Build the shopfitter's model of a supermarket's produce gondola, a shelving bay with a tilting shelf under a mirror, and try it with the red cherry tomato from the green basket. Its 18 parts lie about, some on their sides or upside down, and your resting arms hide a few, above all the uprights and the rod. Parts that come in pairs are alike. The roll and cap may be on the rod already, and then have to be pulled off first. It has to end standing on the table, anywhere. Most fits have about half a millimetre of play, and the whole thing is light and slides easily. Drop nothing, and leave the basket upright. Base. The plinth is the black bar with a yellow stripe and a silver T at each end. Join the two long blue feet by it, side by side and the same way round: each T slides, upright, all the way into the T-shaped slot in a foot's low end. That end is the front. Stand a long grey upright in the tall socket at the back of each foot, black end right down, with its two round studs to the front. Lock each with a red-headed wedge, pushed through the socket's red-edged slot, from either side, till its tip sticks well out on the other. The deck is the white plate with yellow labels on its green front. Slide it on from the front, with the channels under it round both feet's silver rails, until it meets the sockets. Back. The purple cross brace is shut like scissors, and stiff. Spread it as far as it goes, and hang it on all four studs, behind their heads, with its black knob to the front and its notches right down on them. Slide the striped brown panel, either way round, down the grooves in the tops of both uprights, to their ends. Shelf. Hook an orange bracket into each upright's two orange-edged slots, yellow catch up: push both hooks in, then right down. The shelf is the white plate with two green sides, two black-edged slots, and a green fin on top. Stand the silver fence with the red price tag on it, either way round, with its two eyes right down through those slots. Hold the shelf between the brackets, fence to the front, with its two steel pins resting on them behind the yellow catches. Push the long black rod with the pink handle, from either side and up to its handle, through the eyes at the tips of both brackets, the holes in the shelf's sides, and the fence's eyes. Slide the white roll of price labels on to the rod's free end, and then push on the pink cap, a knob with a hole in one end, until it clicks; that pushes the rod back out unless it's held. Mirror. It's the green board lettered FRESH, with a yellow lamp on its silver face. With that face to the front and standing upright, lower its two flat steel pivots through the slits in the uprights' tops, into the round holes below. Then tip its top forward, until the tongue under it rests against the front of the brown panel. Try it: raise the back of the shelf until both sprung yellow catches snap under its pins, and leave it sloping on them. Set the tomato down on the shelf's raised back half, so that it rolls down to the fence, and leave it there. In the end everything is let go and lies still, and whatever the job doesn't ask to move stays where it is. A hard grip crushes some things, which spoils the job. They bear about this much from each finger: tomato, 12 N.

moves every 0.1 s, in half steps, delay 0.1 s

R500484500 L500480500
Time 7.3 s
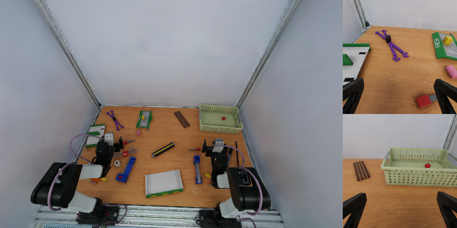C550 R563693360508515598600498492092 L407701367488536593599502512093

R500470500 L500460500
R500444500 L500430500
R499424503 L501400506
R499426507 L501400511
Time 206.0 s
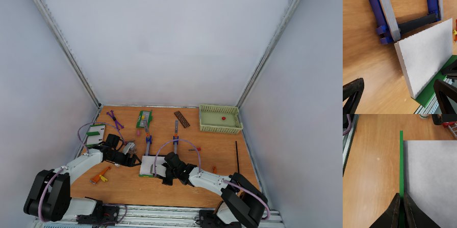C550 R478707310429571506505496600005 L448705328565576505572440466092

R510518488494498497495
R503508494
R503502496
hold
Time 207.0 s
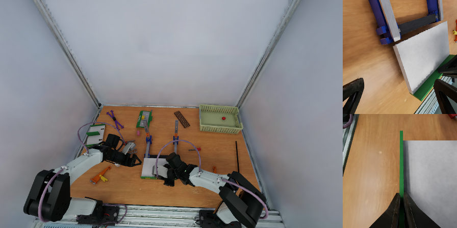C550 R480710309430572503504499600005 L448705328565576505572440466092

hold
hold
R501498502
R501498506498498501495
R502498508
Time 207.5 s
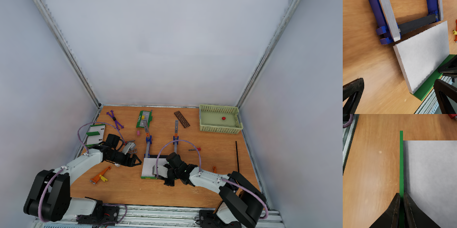C550 R480710309430571503503499600005 L448705328565576505572440466092

R501498511
R497498511
R495496512
R493494513
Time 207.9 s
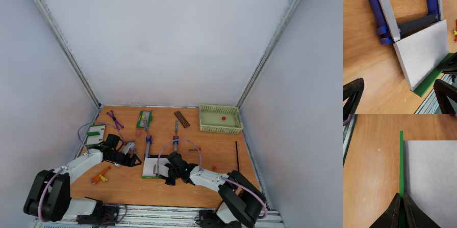C550 R481711310430572502503500600005 L448705328565576505572440466092

R491492514
R489492513
R489492513
R487492514
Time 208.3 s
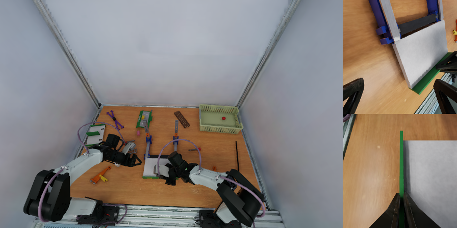C550 R482713310431572501503501600005 L448705328565576505572440466092

R487490514
R487488514
R487486514
R487486514
R487486514
R487486514
R487486514
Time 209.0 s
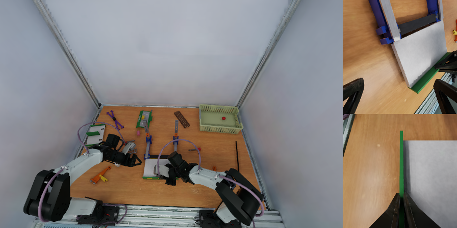C550 R482714310431573500502502600005 L448705328565576505572440466092

R487484514505500504495
R490486512506502503495
R492490511
R498496505
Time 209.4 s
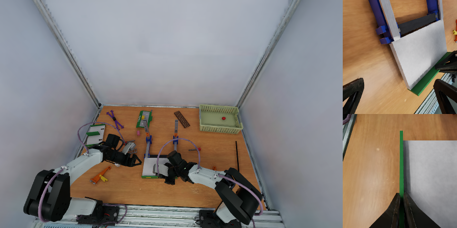C550 R480712311430571501502501600005 L448705328565576505572440466092

R500498504
R500498504
R501498506
R501498506
R501498506
R500496504
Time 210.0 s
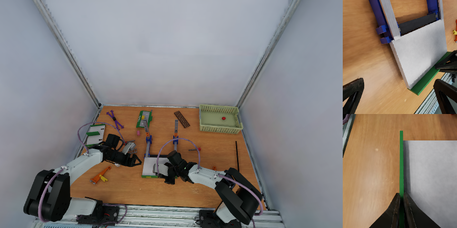C550 R480712311430572501503501600005 L448705328565576505572440466092

R500496504
R499496503
R499496503
R499496503
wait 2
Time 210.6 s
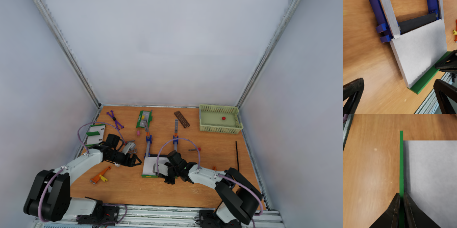C550 R480712311430572502503501600005 L448705328565576505572440466092

hold
R500498491
R500502484500500500495
R499504482
R503504480
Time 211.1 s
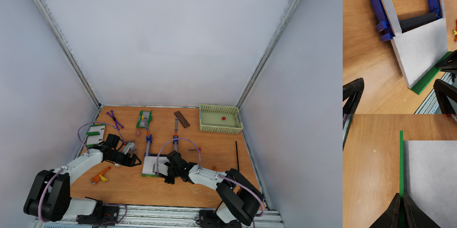C550 R480711312430571504504499600005 L448705328565576505572440466092

R505502479495498498495
R506498477495496498495
R506498474494496497495
R506504474493496495495
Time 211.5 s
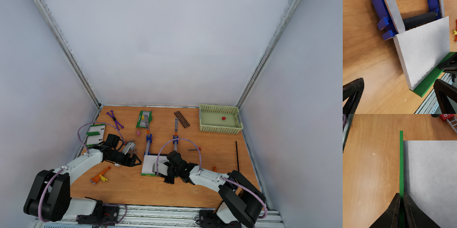C550 R480709312429570507506496600005 L448705328565576505572440466092

R507510476491496496495
R510522476487496493495
R510528476486494491495
R512528476485494490495
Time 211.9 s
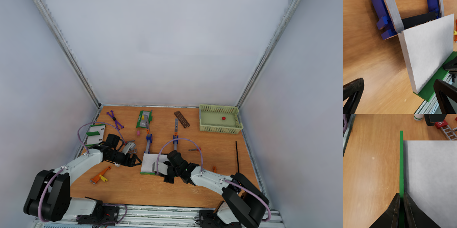C550 R479706313428569509506493600005 L448705328565576505572440466092

R512528476485494490495
R512528476484496491495
R512528476484496491495
R512528476484496491495
R510528476484496491495
R510526476486496491495
R506520481488496495495
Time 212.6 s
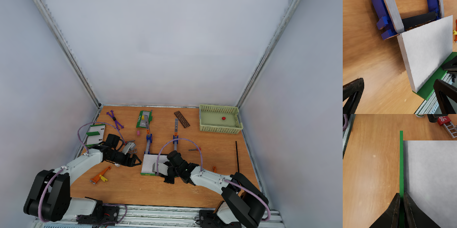C550 R480708312429570507506496600005 L448705328565576505572440466092

R502508487493496499495
R498502492
hold
hold
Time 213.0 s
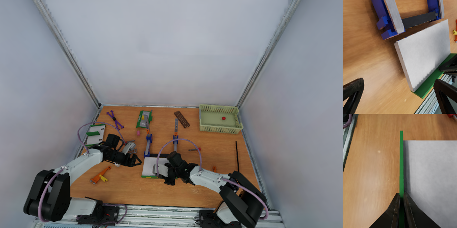C550 R481710310430572502504500600005 L448705328565576505572440466092

hold
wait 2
R498492505499502503495
R498486508497502504495
R494480510495504507495
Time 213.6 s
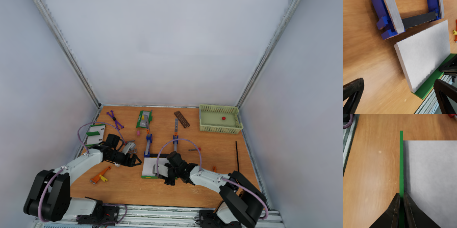C550 R480710309430572502503501600005 L448705328565576505572440466092

R490476512494504510495
R490472515492506511495
R490470515492508511495
R490474512493506508495
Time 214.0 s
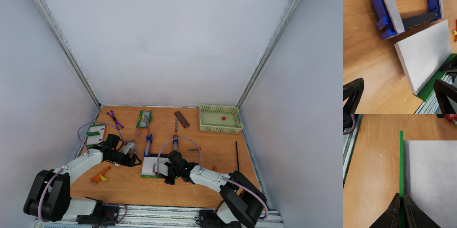C550 R480707310428569501504503600005 L448705328565576505572440466092

R493480508497506506495
R495484507497504504495
R497488506
R497486506
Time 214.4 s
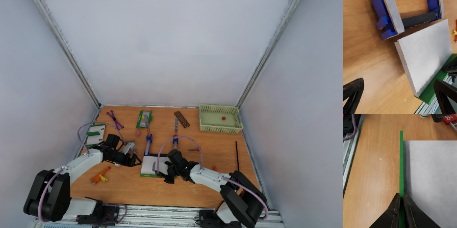C550 R479707311427568500505505600005 L448705328565576505572440466092

R497488506
R497488506
R500492504
R501494502
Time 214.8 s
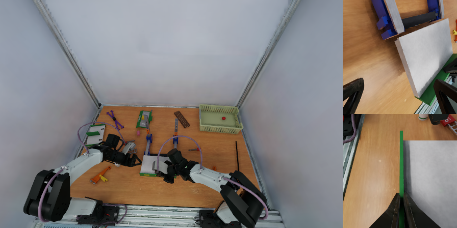C550 R479706311426568501506505600005 L448705328565576505572440466092

hold
hold
hold
hold
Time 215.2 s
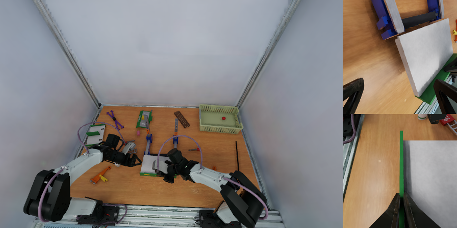C550 R479705311427568501507506600005 L448705328565576505572440466092

R500496500
hold
hold
hold
hold
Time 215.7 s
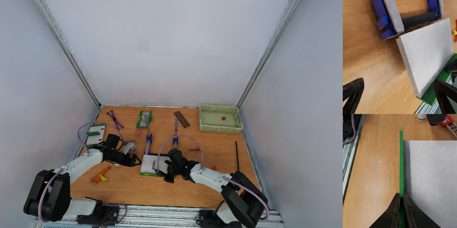C550 R479705311426567501507506600005 L448705328565576505572440466092

R501502502
R500502504498500501495
R499502507
R500502509
R499504512
R499506512
R500510509
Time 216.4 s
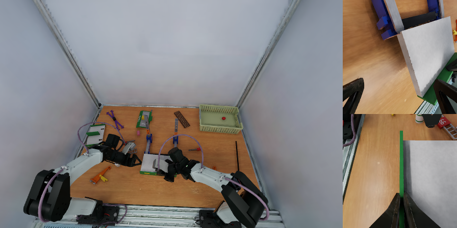C550 R479704313425566501507506600005 L448705328565576505572440466092

R500516504
R500522500
R500522500
R500522500
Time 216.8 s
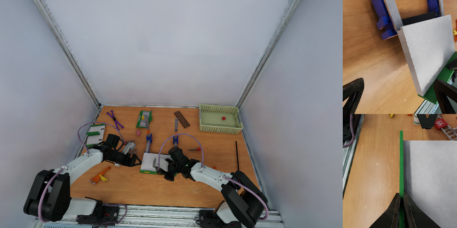C550 R479704314425566502508506600005 L448705328565576505572440466092

R500522500
R498522501
R499522503
R499520503
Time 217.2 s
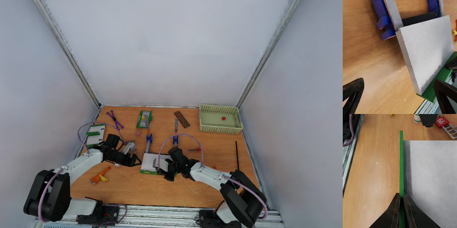C550 R479704314425566501507507600005 L448705328565576505572440466092

R501520502
R501520502
R501520502
R501520502
R502518499
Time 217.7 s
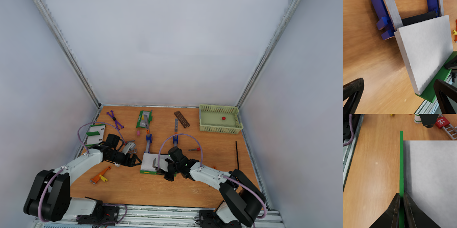C550 R478705314425566501506506600005 L448705328565576505572440466092

R504514500
R508512498
R508510498
R508510498
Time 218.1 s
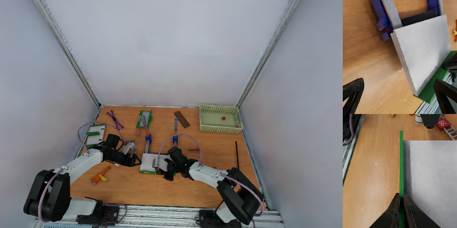C550 R478706314424565500505505600005 L448705328565576505572440466092

R508510498
R508510498
R508510498
R508510498
R508510498
R507510496
R507508496
R507512496499500494495
R510514497498500492495
R511514499498500492495
R512512498499500494495
R512512498497502495495
R515512499497502495495
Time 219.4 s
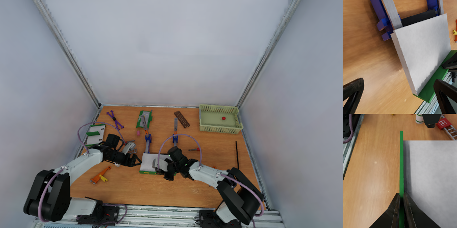C550 R478706314425566500504504600005 L448705328565576505572440466092

R514510497497502495495
R512510498497502495495
R512510498495504496495
R512510496495504496495
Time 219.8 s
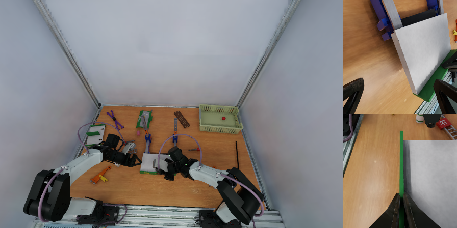C550 R478706314425566500503503600005 L448705328565576505572440466092

R512510498495504496495
R512510496495504496495
R512510496495504496495
R510510497495504496495
R510510497495504496495
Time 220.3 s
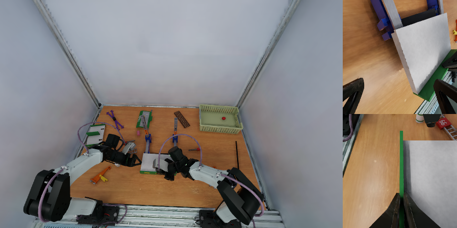C550 R479706314425566501503503600005 L448705328565576505572440466092

R507508496495504496495
R507508496495502496495
R507508496495502496495
R504508495495502496495
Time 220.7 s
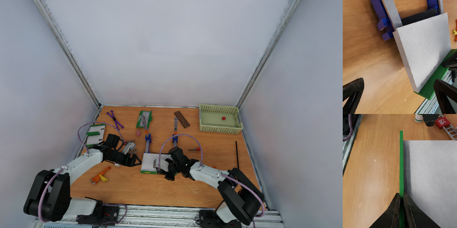C550 R479706315425566501504503600005 L448705328565576505572440466092

R504508495495502496495
R504508495495502496495
R504508495495502496495
R504508495495502496495
R504508495495502496495
R504508495495502496495
R504508495495502496495
R504508495495502496495
R503508496495502496495
R504512495497502495495
R504516495499500494495
R504516495499500494495
R506516494497500495495
R506516494497500495495
R507514492497500495495
R507514492497500495495
R508516494497500495495
R507516492497500495495
R508516494497500495495
R508514494497500495495
R508514494497500495495
R508514494497500495495
R508514494497500495495
R508514494
R507514492
R506512494
R506512494
R506512494
R506512494
R506512494
R506512494
R506512494
R506512494
R506514494497500495495
R505518497499500494495
R505518497499500494495
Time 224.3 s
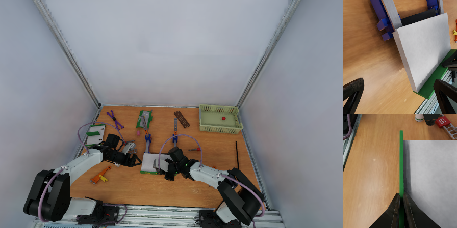C550 R479707314425567502504502600005 L448705328565576505572440466092

R505518497497500495495
R505516497497500495495
R505514497
R505514497
R505514497
R505514497
R505514497
R505514497
R505514497
R505514497
R505514497
R505514497
R505514497
R505514497
R505514497
R505514497
R505514497
R505514497
R503510494
R504508491498500496495
R502504487499500498495
R501500486
